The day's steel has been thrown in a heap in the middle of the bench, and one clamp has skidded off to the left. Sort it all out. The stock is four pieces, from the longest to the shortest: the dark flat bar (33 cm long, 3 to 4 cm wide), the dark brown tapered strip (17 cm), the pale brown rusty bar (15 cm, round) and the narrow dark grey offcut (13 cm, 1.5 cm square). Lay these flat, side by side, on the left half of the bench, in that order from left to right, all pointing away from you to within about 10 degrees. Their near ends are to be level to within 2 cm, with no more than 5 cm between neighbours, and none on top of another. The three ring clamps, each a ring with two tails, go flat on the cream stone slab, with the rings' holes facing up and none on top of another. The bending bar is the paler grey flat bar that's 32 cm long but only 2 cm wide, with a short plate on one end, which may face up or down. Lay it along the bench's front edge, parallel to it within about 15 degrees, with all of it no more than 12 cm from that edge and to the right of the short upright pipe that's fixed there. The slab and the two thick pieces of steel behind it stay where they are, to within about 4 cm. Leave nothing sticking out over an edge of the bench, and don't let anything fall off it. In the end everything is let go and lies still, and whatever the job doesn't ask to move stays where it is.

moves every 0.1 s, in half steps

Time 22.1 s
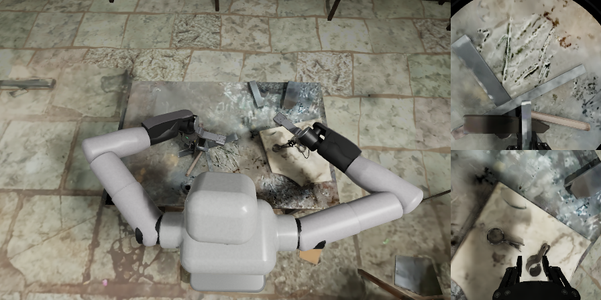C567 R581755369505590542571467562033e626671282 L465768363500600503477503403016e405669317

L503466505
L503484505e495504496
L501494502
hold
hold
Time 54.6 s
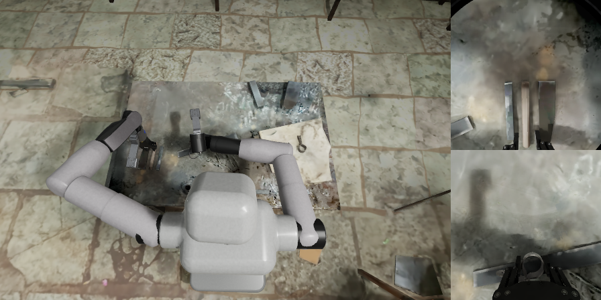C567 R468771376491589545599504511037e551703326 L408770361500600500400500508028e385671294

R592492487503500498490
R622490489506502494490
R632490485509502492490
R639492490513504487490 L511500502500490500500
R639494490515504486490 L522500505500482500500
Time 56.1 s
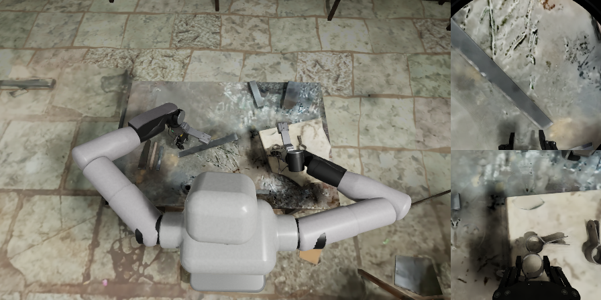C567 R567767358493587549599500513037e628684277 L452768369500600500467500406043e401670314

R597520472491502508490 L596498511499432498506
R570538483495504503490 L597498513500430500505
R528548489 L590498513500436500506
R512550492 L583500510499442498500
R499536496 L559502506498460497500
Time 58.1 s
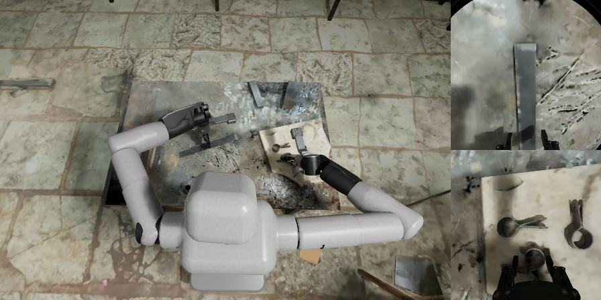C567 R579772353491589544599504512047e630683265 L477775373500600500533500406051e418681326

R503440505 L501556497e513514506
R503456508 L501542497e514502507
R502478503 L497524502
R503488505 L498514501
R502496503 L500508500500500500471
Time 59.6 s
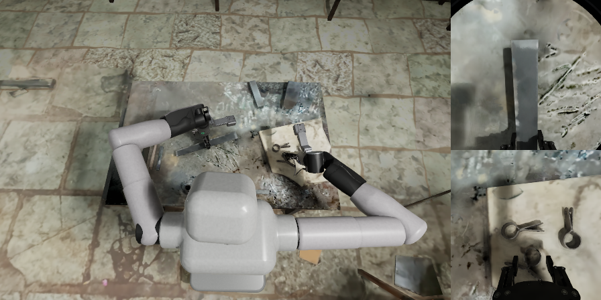C567 R579765354491588546599504511047e631682262 L477777372500600499533499405037e421673328

L503482508
L503492505
L503492505
L502492503e506490501
L502494503e506490501
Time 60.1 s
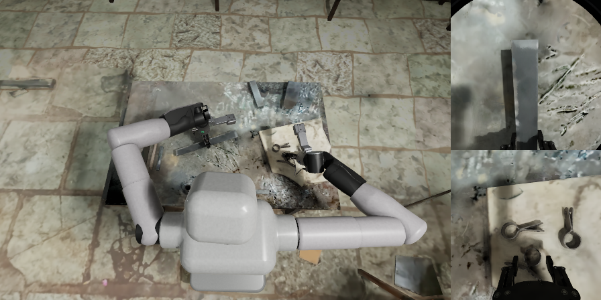C567 R579765354491588546599504511047e631682262 L477775372501600500533499406037e421672327

hold
hold
hold
hold
hold
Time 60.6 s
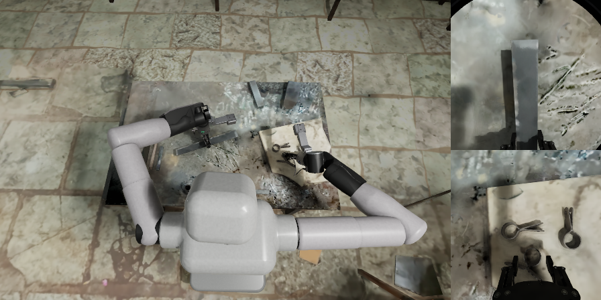C567 R579765354491588546599504511047e631682262 L477775373500600500533500406037e421671327

hold
hold
L484498501500496500490
L468498502500494500490
L426496508500486500490
L398494509500478500490e449482469
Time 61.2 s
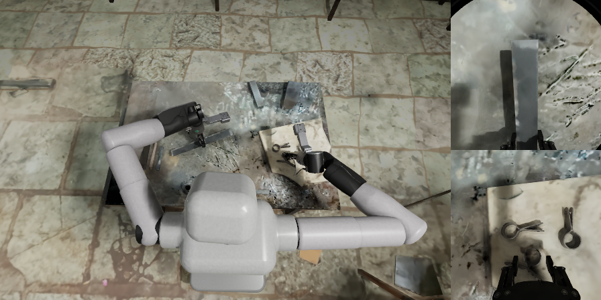C567 R579765354491588546599504512047e631682262 L468774373501600500540500408037e416670324

L370496514499466503490e436488461
L361496515499458503490
L357500515500450500490
L357504515500448500490
L357506512500446500490
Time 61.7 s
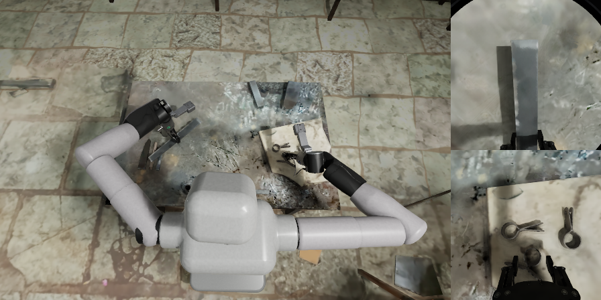C567 R579765354491588546599504512047e631682262 L433774378500600500573500431037e401671314

L358506510500446500490
L359506511500446500490
L359506511500446500490
L359506511500448500490
L361506510498448501490
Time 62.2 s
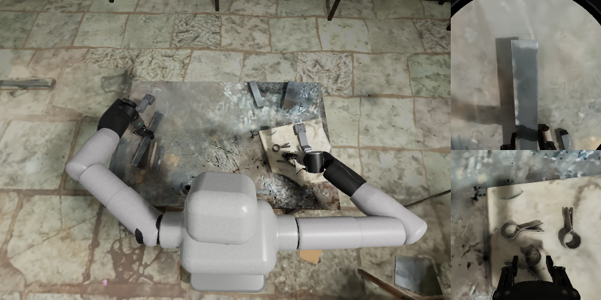C567 R579765354491588546599504512047e631682262 L397775381500600501596500473037e394676308

L388514509498458501490
L415524506498468501490
L462536501499484498490
L484542498
L502534496
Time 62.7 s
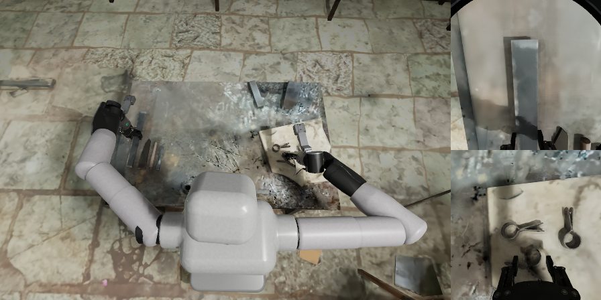C567 R579765354491588546599504512047e631682262 L383782383500600500600500491037e396681311

L502522496
L499510498500498500514
L499504498500498500512e506494506
L501502497498500501508e506492506
L495504492
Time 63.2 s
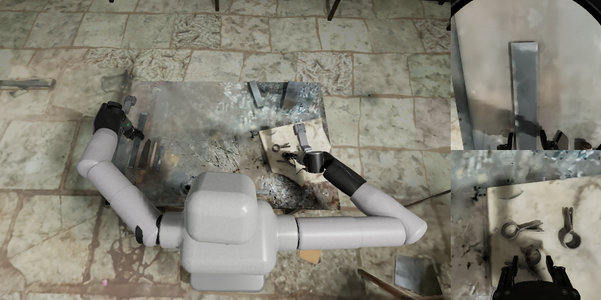C567 R579765354491588546599504512047e631682262 L383783383500600501600500492047e397681312

L497506492
L497506492
L498504494
L499504496
hold
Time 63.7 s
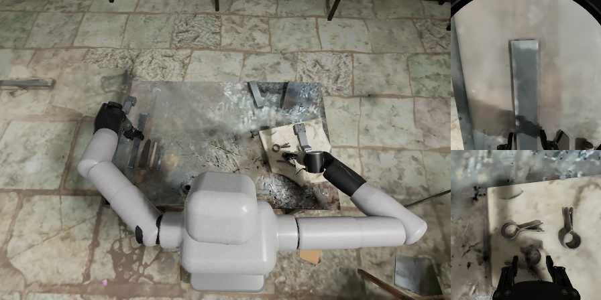C567 R579765354491588546599504512047e631682262 L383783382500600500600500492047e397681312

hold
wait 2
L500486500
L500472500
L498446504506500498500
L498430504512500497500
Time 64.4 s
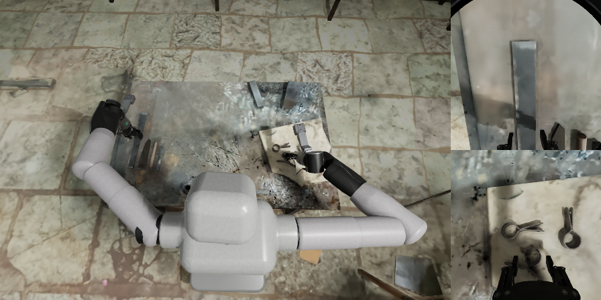C567 R579765354491588546599504512047e631682262 L383777382500600502600500491047e395678309

L501438504517500496500
L505454504517500496500
L504476502511500498500
L502490503
L504498502
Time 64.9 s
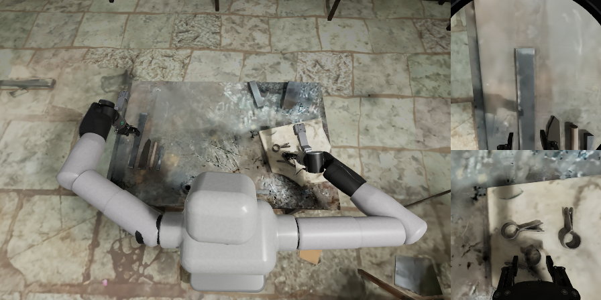C567 R579765354491588546599504512047e631682262 L383769382501600510600500492047e389674301

L502498503
L502498503
hold
hold
hold
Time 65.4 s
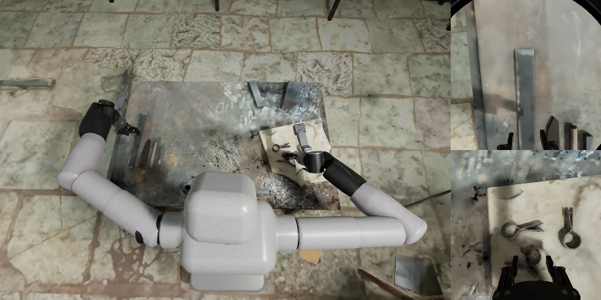C567 R579765354491588546599504512047e631682262 L383769382501599510600500492047e389674301

hold
hold
hold
hold
hold
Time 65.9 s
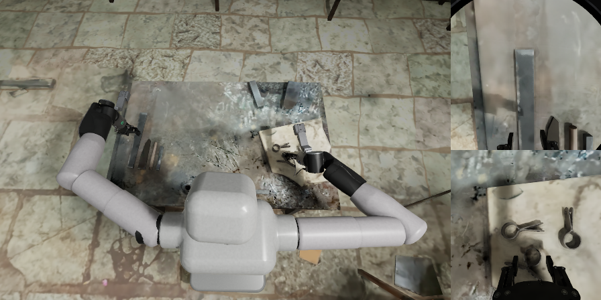C567 R579765354491588546599504512047e631682262 L383769383501599510600500492047e389674301

hold
hold
hold
hold
hold
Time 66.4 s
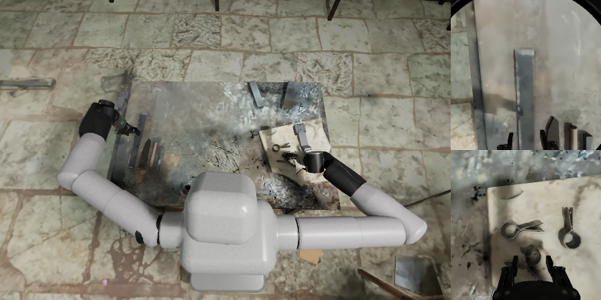C567 R579765354491588546599504512047e631682262 L383769383501599510600500492047e389674301

done
